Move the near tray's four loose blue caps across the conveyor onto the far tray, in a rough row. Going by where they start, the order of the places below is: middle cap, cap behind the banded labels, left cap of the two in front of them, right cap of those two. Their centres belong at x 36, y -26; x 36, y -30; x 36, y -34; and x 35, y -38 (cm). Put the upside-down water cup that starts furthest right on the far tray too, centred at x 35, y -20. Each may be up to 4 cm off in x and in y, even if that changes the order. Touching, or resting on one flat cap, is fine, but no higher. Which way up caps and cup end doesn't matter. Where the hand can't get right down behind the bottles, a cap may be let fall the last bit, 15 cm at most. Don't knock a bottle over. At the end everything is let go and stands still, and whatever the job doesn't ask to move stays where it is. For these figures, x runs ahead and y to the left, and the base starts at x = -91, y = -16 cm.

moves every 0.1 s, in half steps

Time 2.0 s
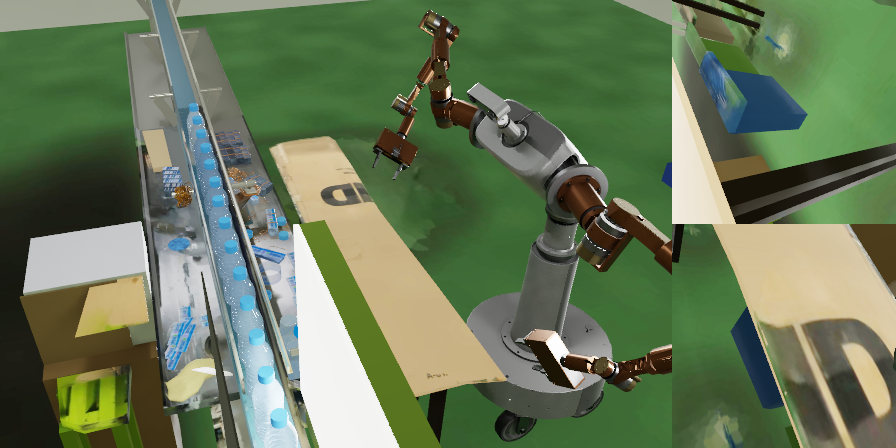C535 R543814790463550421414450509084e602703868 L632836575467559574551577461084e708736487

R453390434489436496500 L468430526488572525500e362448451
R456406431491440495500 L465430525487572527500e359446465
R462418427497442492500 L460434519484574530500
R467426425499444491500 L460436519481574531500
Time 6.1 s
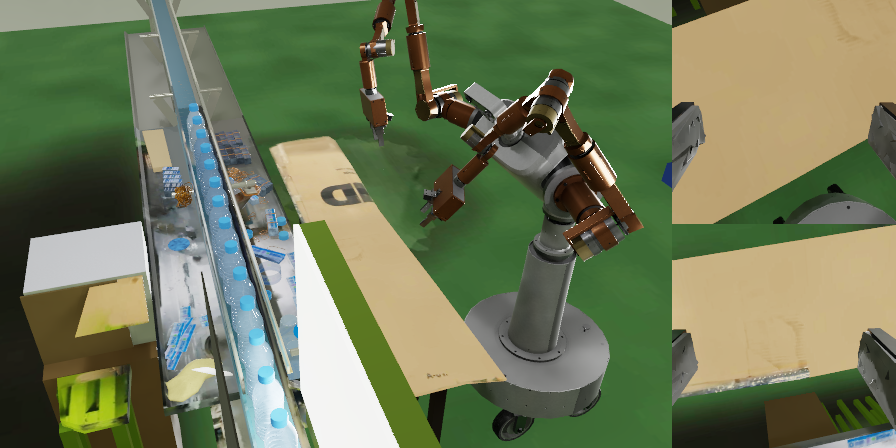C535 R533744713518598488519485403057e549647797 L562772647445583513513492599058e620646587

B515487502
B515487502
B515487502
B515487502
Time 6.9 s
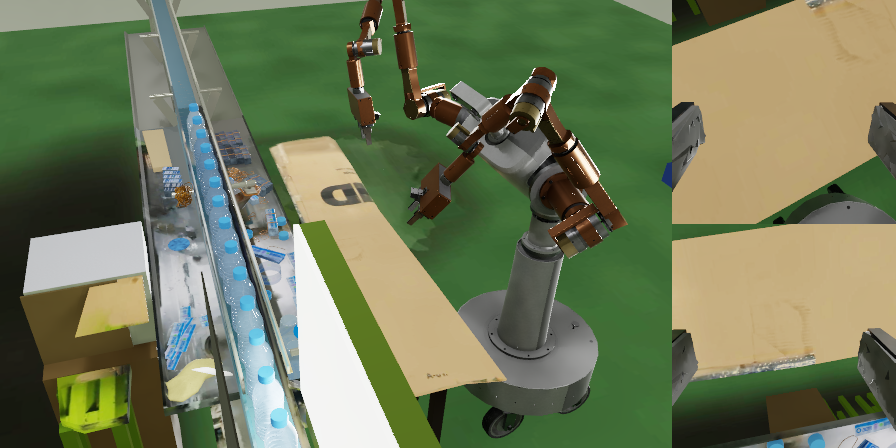C535 R523744715518598488519485403057e539647799 L553772649445583513512492599058e611646590

B515487502
B515487502
B515487503
B515487503
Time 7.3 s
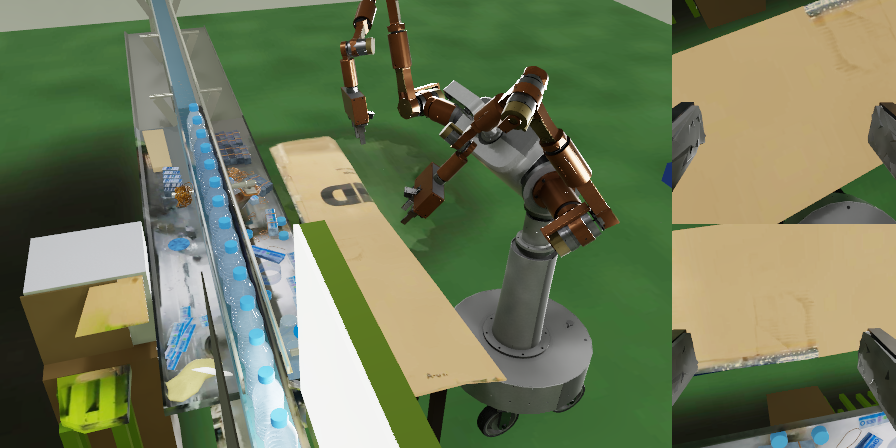C535 R519744716518598488520485403057e534647800 L549772650445583513512492599058e608646591

B515487503
B515487503
B515487502
B515487502
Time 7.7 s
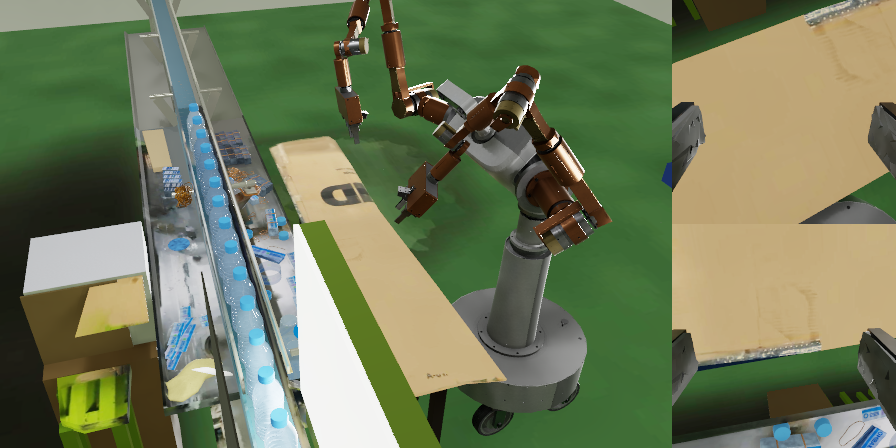C535 R514744717518598488520485403057e528647801 L544772651445583512511492599058e603646593

B515487502
B515487502
B515488503
B515488503
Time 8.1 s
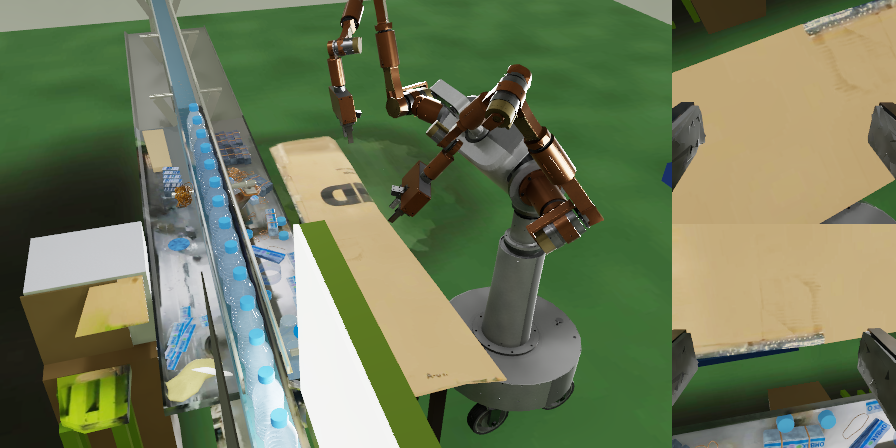C535 R510744718518598488520485403057e524647802 L540772652445583512511492599058e599646594

B515488502
B515487502
B515487502
B515487503
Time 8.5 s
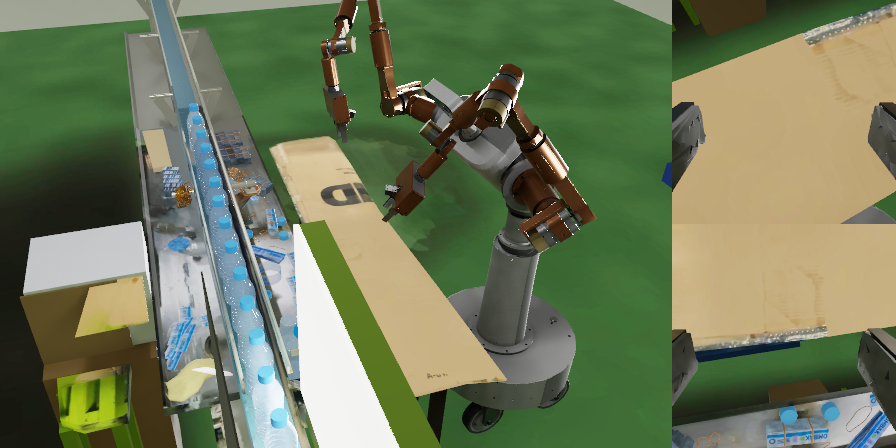C535 R504744718518598489521485403057e518647803 L535772653445583512510492599058e594646595

B515487503
B515487502
B515487502
B515487502
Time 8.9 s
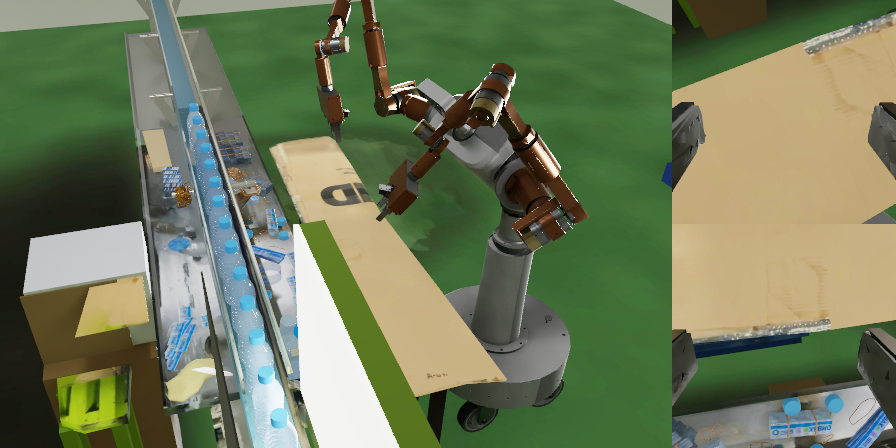C535 R499744719518598489521485403057e513647804 L530772654445583512510492599058e590646596

B515487503
B515487503
B515487503
B515487503
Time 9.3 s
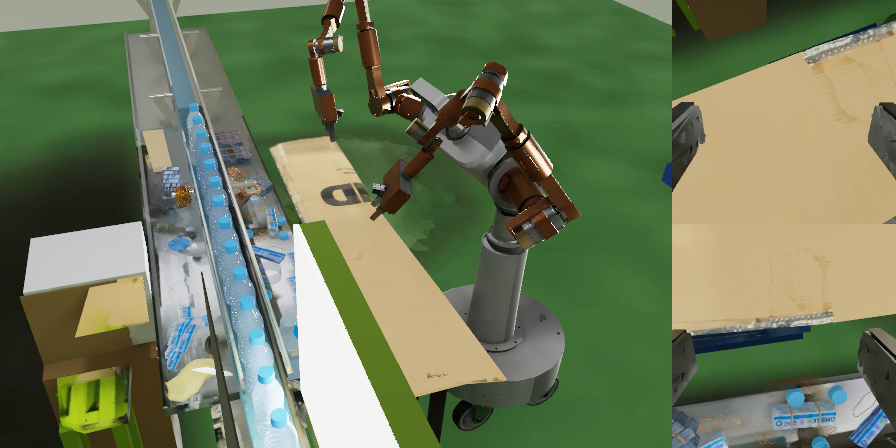C535 R495744720518598489522485404057e508647804 L526772655445583511509492599058e586646598

B515487502
B515487502
B515487502
B515487502
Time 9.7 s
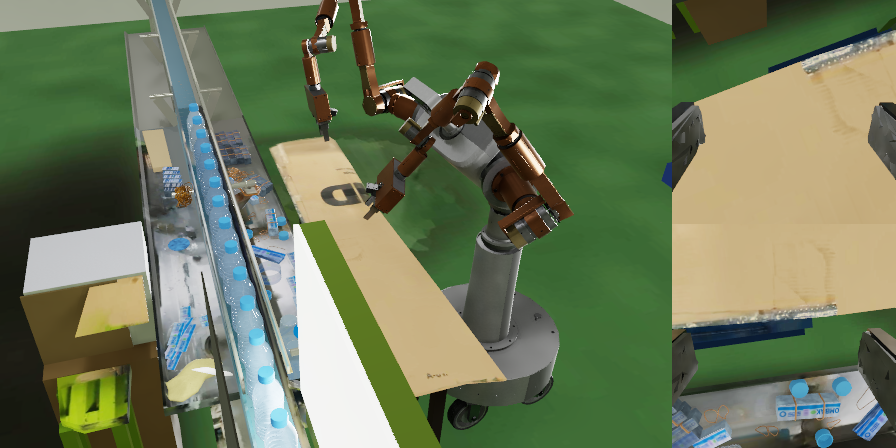C535 R490744721518598489522485404057e503647805 L521772656445583511509492599058e581646599

B515487503
B515487503
B515487502
B515487502
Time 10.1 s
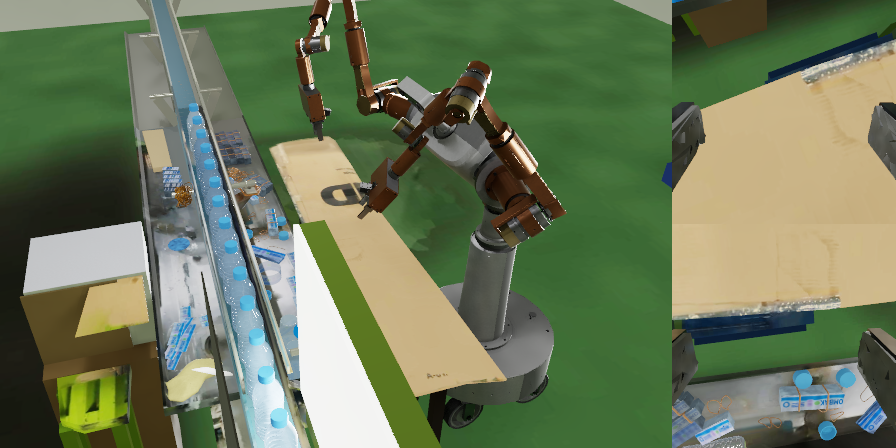C535 R485744722518598489522485404057e497647806 L517772657445583511509492599058e577646600

B515487502
B515487503
B515487503
B515487503
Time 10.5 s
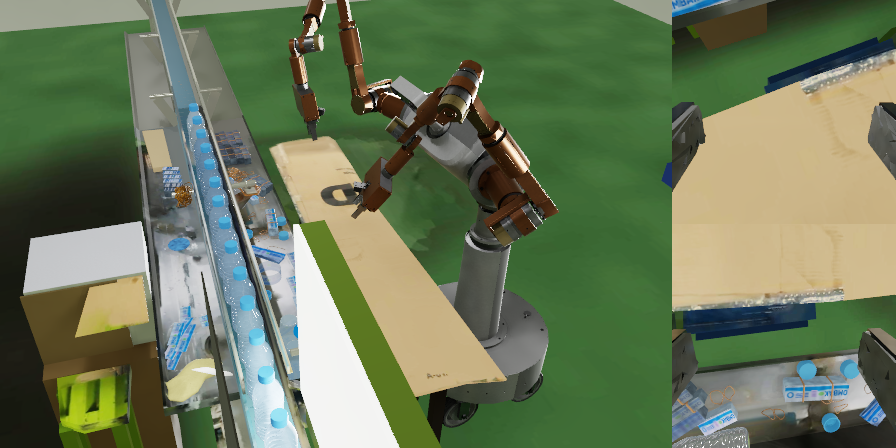C535 R480744722518598489523485404057e492647807 L512772658445583511508492599058e573646601

B515487502
B515487502
B515487502
B515487502
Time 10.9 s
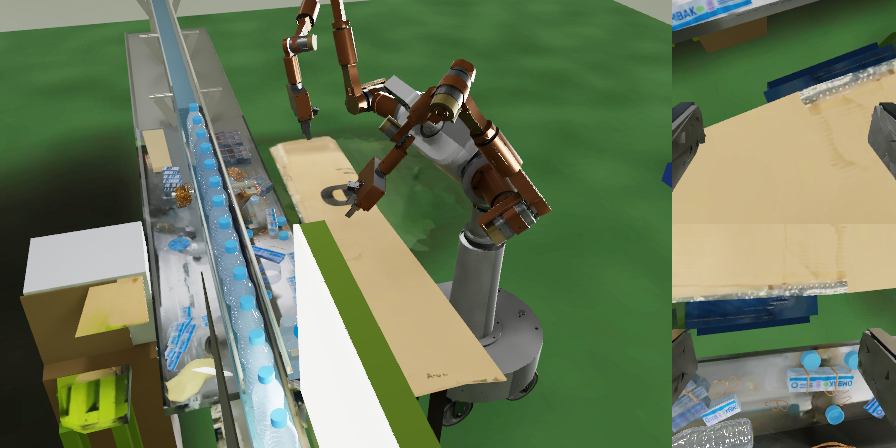C535 R475744723518598489523485404057e487647808 L508772659445583511508492599058e568646602

B515487502
B515487503
B515487503
B515487503
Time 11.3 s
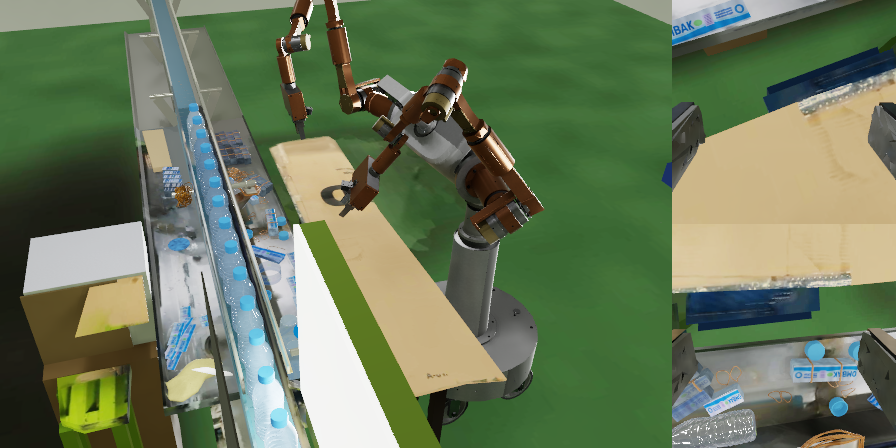C535 R470744724518598489524485404057e482647809 L503772660444583510507492599058e564646603

B515487502
B514487502
B514487503
B515487503
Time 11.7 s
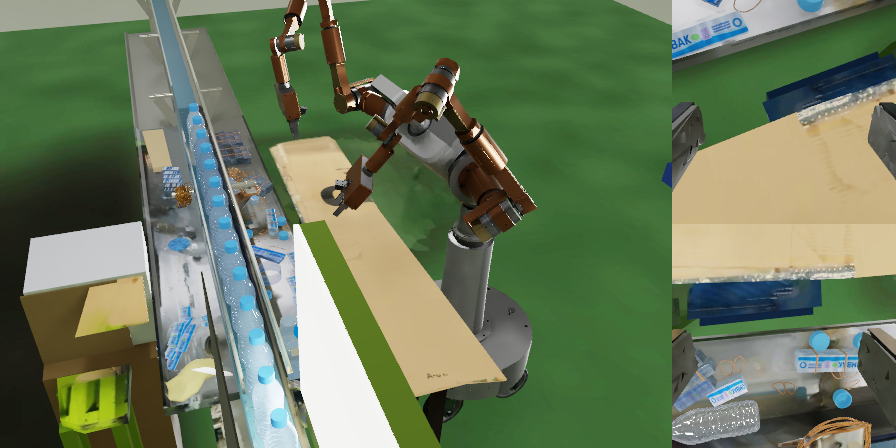C535 R466744725518598489524485404057e477647809 L499772661444583510507492599058e560646605

B515487502
B515487502
B515487502
B515487502
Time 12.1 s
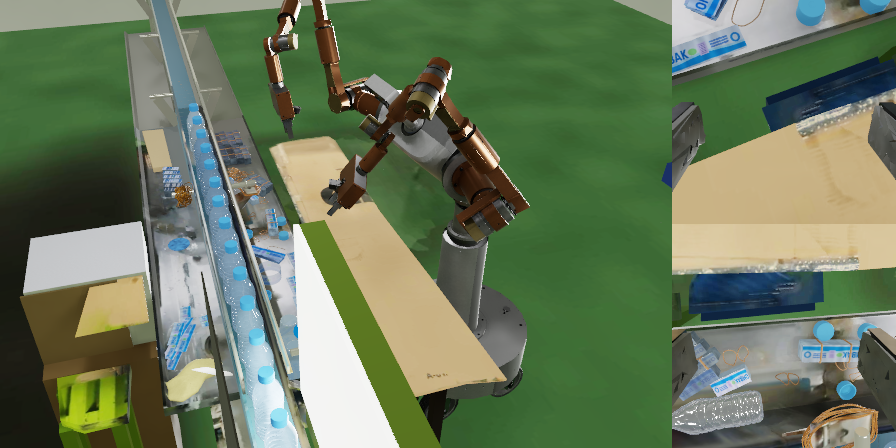C535 R461744725518598489524485404057e472647810 L495772661444583510507492599058e556646606

B515487503
B515487503
B515487503
B515487502
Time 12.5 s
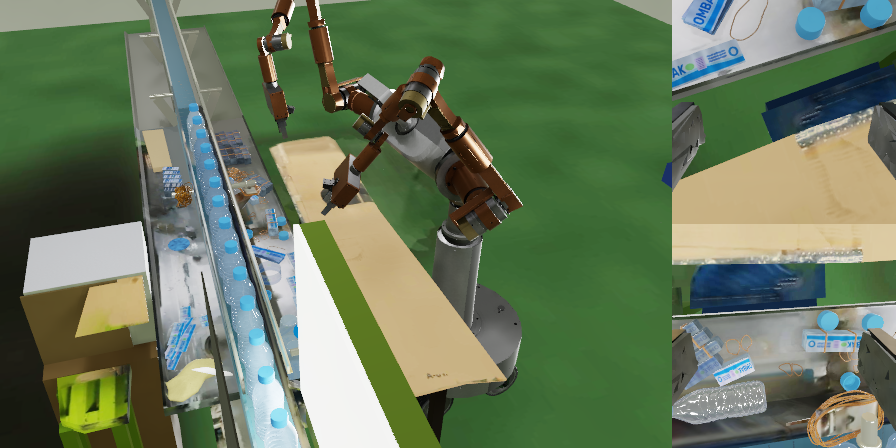C535 R456744726518598489525485404057e466647811 L490772662444583510506492600058e551646607

B515487502
B515487502
B515487502
B515487503
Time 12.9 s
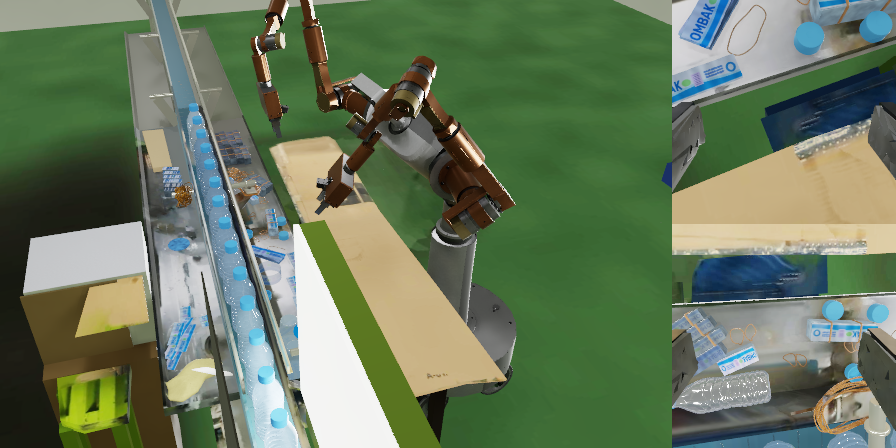C535 R451744727518598489525485404057e461647812 L485772663444583509506492600058e547646608

B515487503
B515487503
B515487502
B515487502
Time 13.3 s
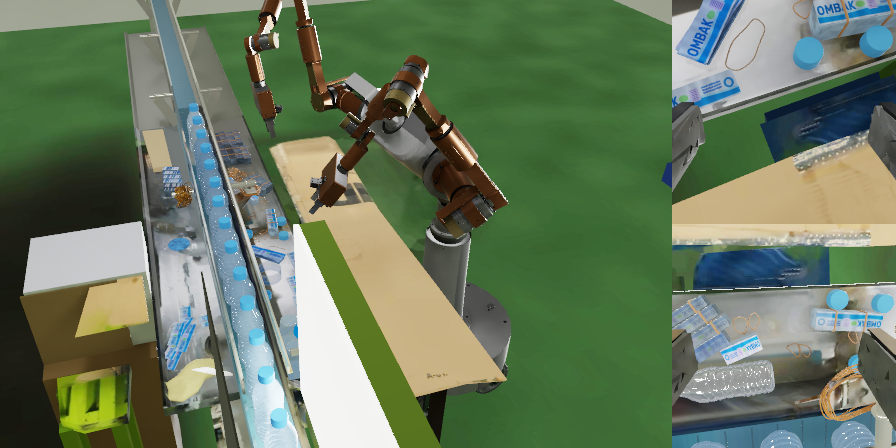C535 R446744727519598489526485405057e456647812 L480772664444583509505492600058e543646609

B515487502
B515487502
B515487503
B515487503
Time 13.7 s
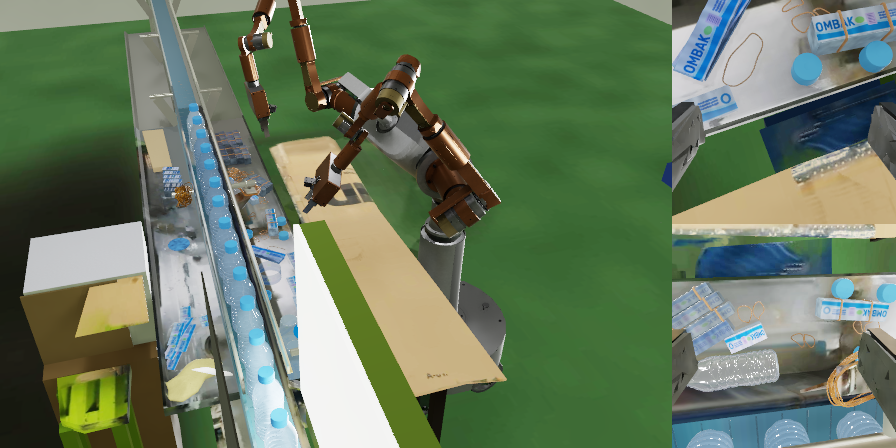C535 R442744728519598490526485405057e451647813 L476772664444583509505492600058e539646610

B515487503
B515487502
B515487502
B514487502
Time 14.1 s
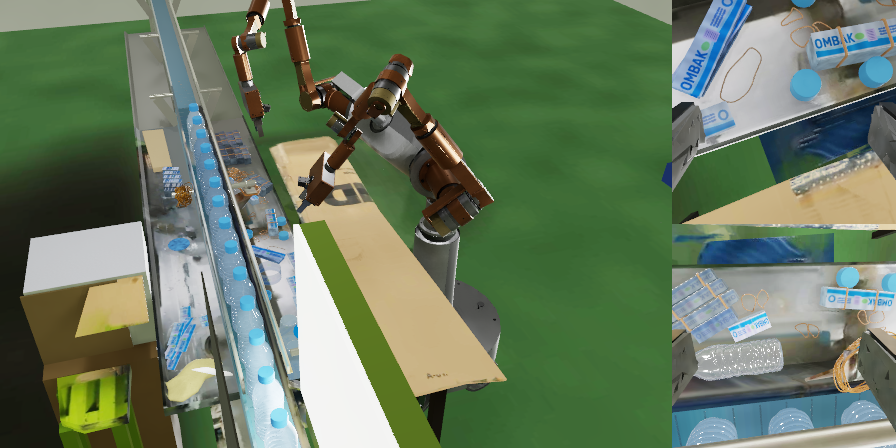C535 R437744728519598490526485405057e446647813 L471772665444583509504492600058e534646611

B514487503
B514487503
B515487502
B515487502
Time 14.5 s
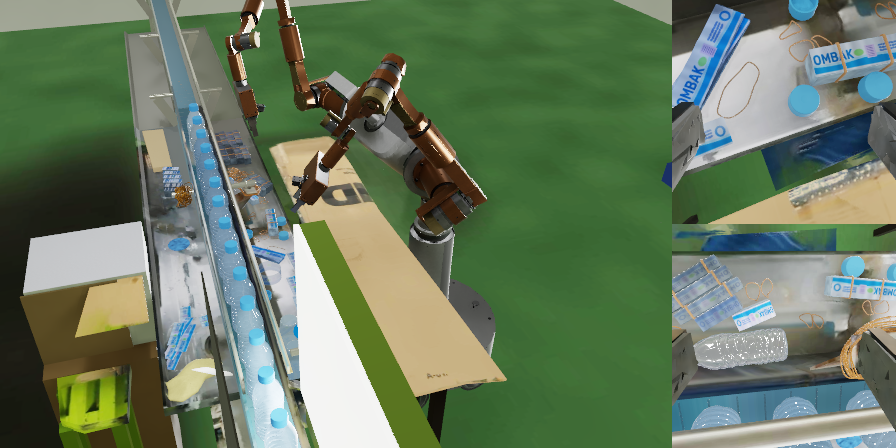C535 R432744729519598490527485405057e441647814 L467772666444583508504492600058e530646612

B515487502
B515487503
B515487503
B515487503
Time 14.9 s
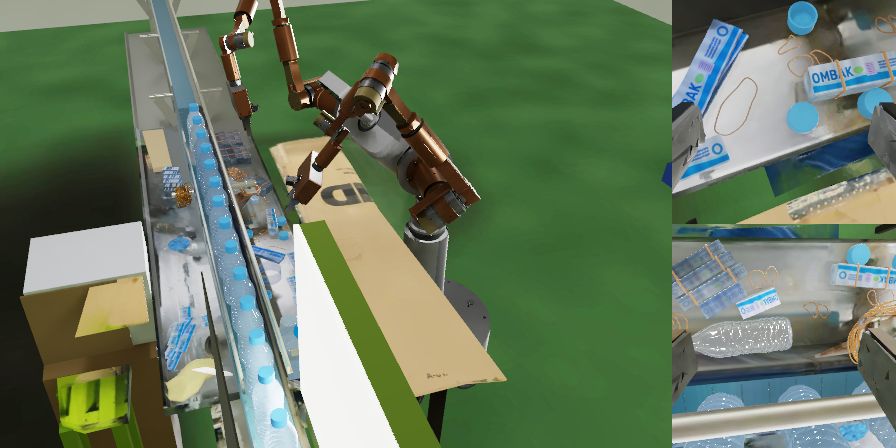C535 R427744730519598490527485405057e436647815 L462772667444583508504492600058e526646613

B511491502
B507494501
B504497500
hold
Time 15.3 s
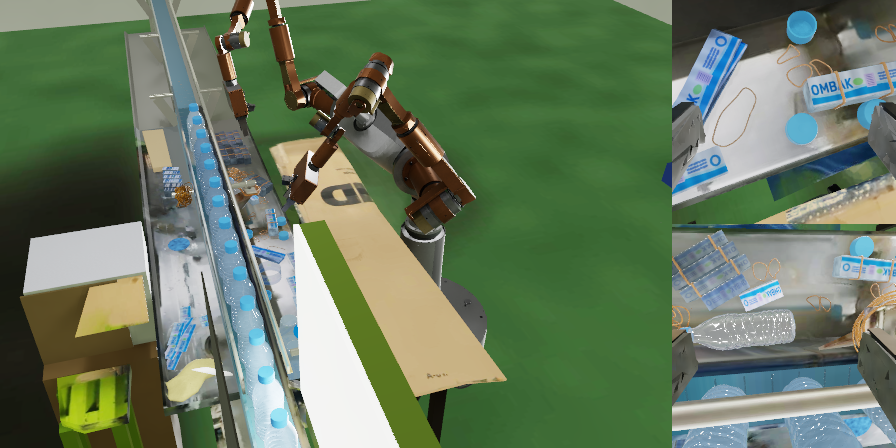C535 R425744730519598490527485405057e433647815 L460772667444583508503492600058e523647614

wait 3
L492506503
L485512508
L470526516496502503500
L455540522494504504500
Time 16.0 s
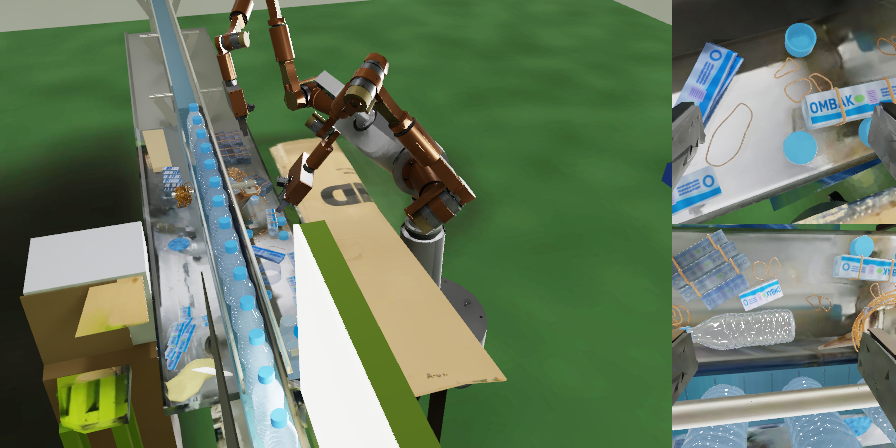C535 R424744730519598490528485405057e432647815 L454775669443582507504494600058e519649619

L444556527494502504500
L435566530495500506500
L446562522494500504500
L459554515495500502500e440550526
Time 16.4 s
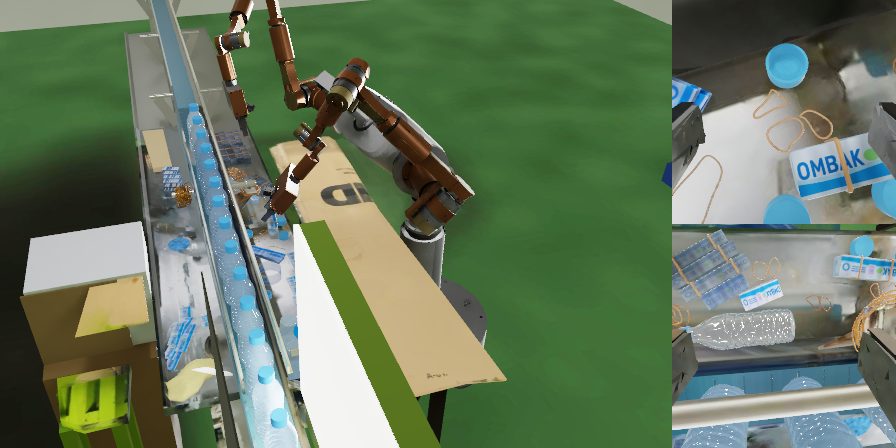C535 R424744730519598490528485405057e432647815 L442788674440580504504498600058e509657633

L473538509e446540500
L484524505497500501500
L492510503
Le490506488
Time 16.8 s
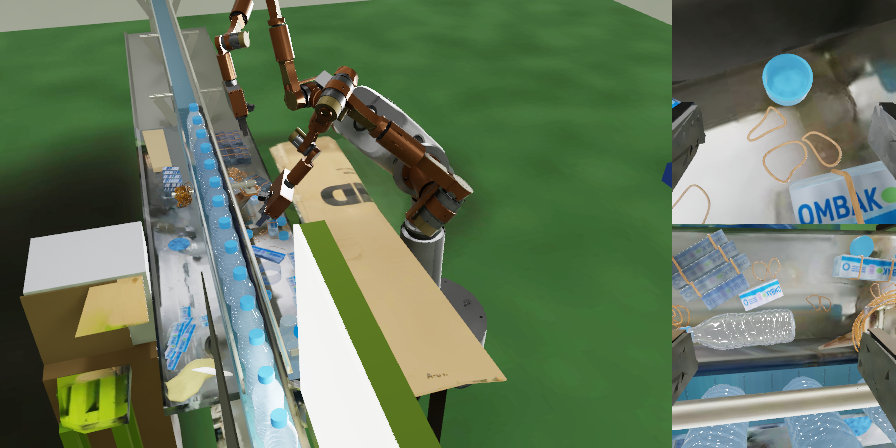C535 R424744730519598490527485405057e432647815 L439791675439579502503499600058e503662633

Le491504487
hold
hold
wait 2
L505496494499502502500
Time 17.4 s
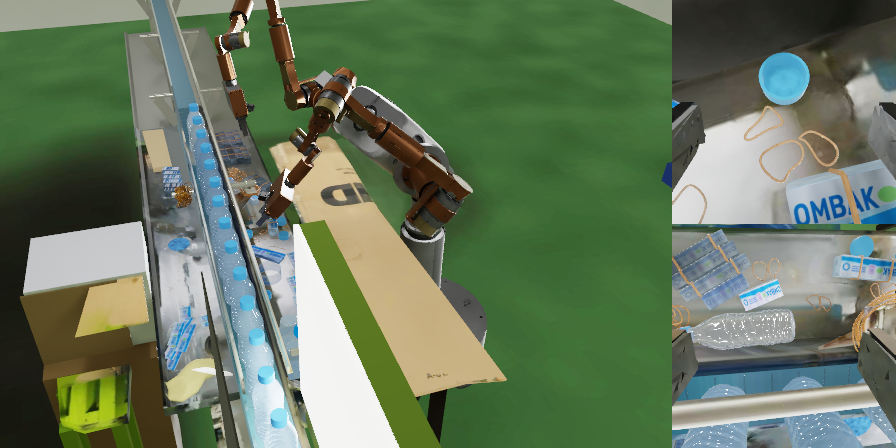C535 R424744730519598490527485405057e432647815 L439792675439579502504500600058e502663632

L511492488500504504500
L495512493500504504500e477516484
L478534500498504504500e450540484
L472548506500500500500
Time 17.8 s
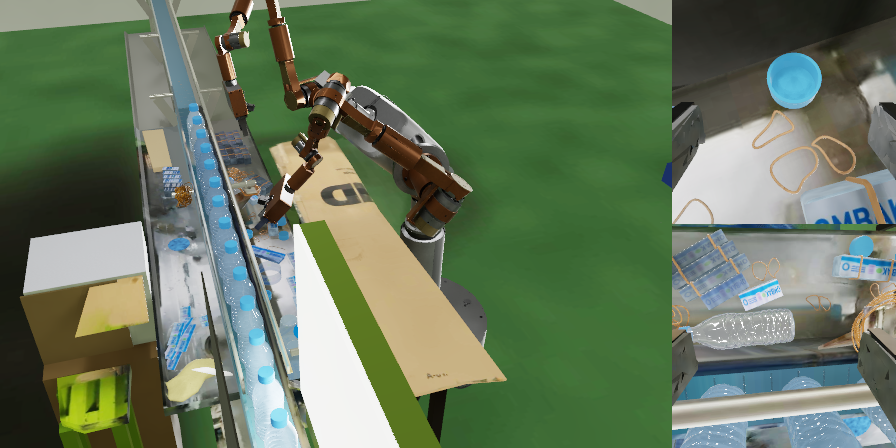C535 R424743730519598490528485405057e432647815 L438794674437578504506500600058e499666630

L470548511502498496500
L470542507e450550479
L473538504e450550470
L481532502
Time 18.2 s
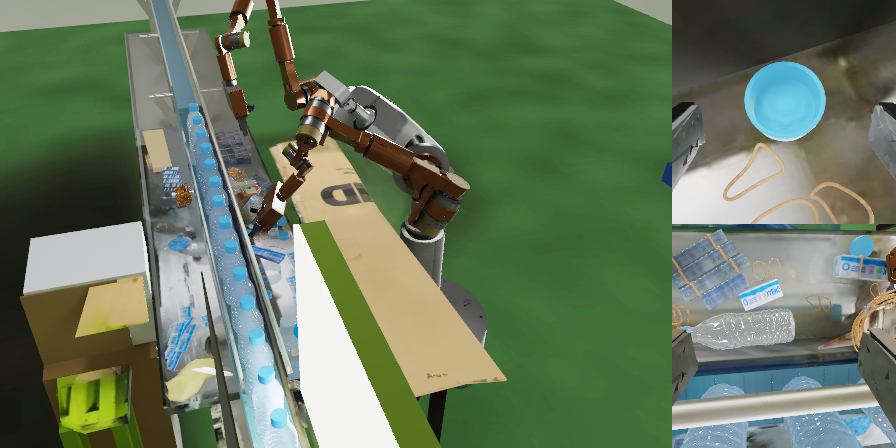C535 R424743730519598490528485405057e432647815 L431803675438578504505500600058e489676628

L484524501
L488516501
L493510501e478524473
L497504501500500500478e480518472
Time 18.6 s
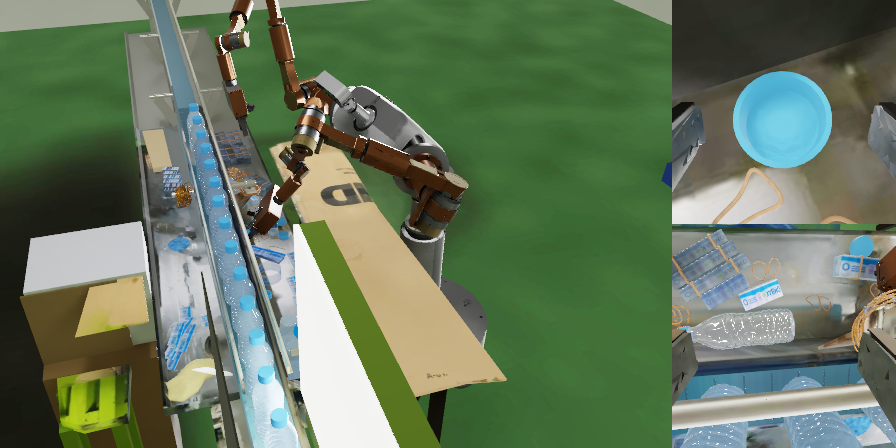C535 R424743730519598490528485405057e432647815 L429806676438578504505499600051e485680626

L499504497503500499478
L500502500500500500492
hold
hold
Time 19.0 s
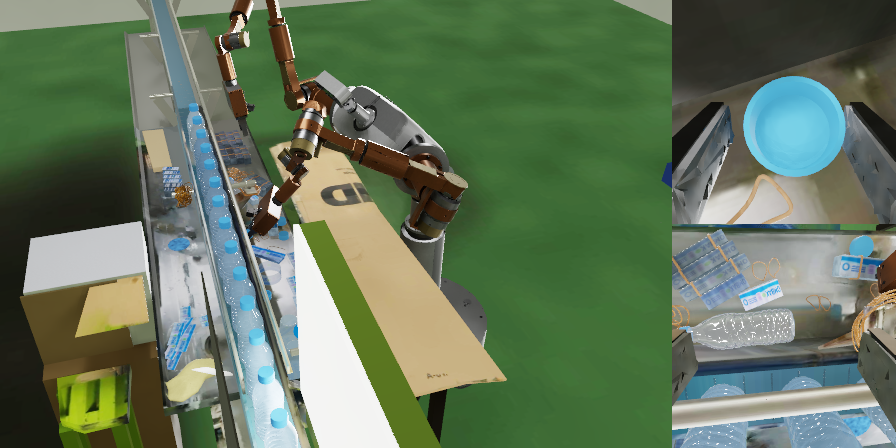C535 R424743730519598490528485405057e432647815 L428806675438578504505499600038e484681624

hold
L500500500500500500486
L500500500500500500486
L500498500500500500493
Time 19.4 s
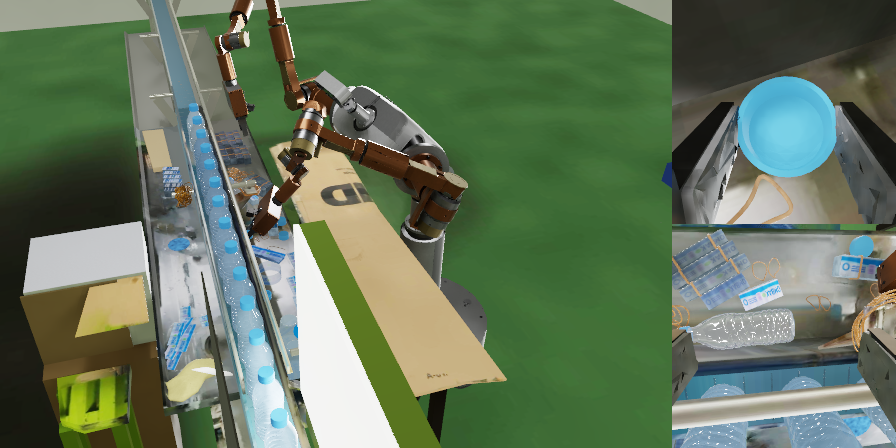C535 R424743730519598490528485405057e432647815 L428806675438578504505499600031e484681624

L500498500500500500493e488512476
L503490499500500500493e490508470
L506482501
L517458502499502502490
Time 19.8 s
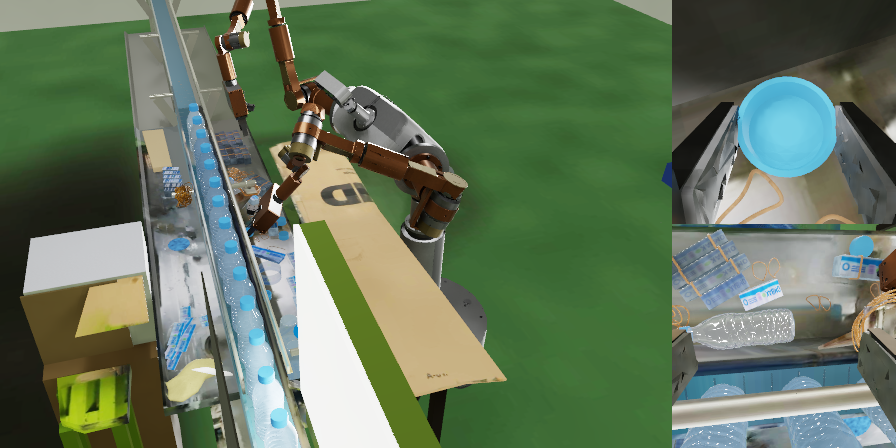C535 R424743730519598490528485405057e432647815 L429805676438578504505499600031e483682622

L529438501
L530442502500502504504
L528454503
L517474502499502502490e505490485
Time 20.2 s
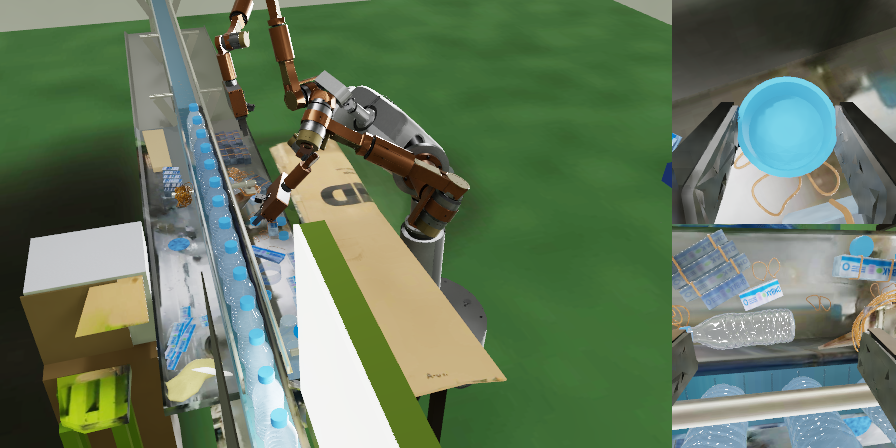C535 R424743730519598490528485405057e432647815 L435793676436577505506499600031e490673620

L503490499e496504487
L500498500500500500504
hold
L500498500500500500490
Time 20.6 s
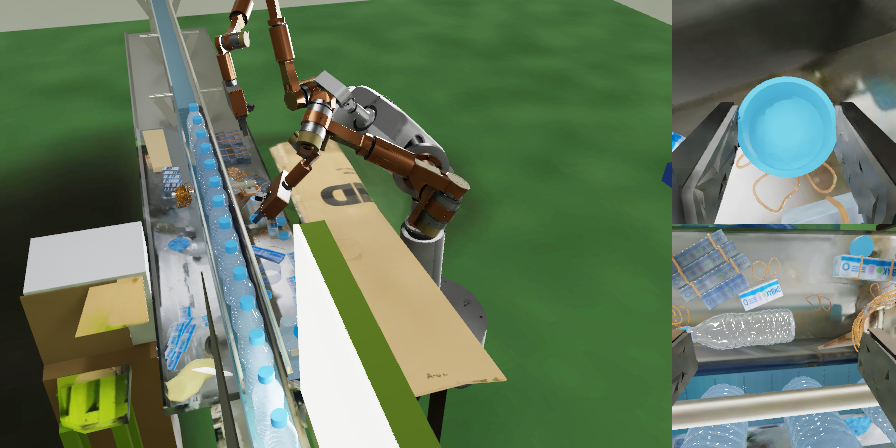C535 R424743730519598490528485405057e432647815 L435792676436577505507499600031e490672618

L499486497
L498472495501498503504
L499442488501496503500
L497414483504494502490
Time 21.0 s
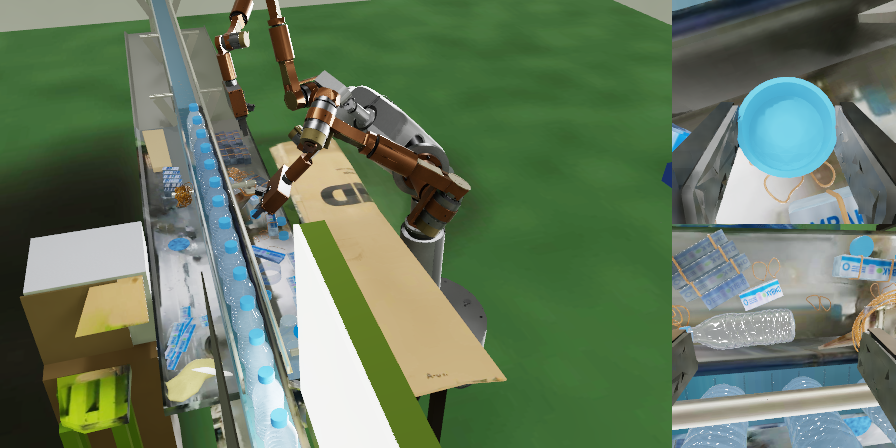C535 R424743730519598490528485405057e432647815 L435784675436576504505499600031e494668614

L494384477504492504490
L493364474504492504504
R505506489 L487356473506490505500
R510510480 L481356470506488505490e573450445
